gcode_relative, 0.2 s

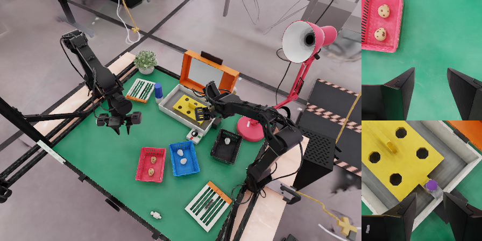R 179 -146 89, 33 31 -89, 69 -73 0, 31. L -145 116 136, -28 -25 -93, -58 81 -4, 37. Camera -389 -344 914, 46 31 -83, 55 -83 0

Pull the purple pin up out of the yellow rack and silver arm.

T1 G91 G1 X2.7 Y0.4 Z-0.3 A0.2 B0.0 C-0.2 S29.6
T2 G91 G1 X0.0 Y0.0 Z0.0 A0.0 B0.0 C0.0 S37.6
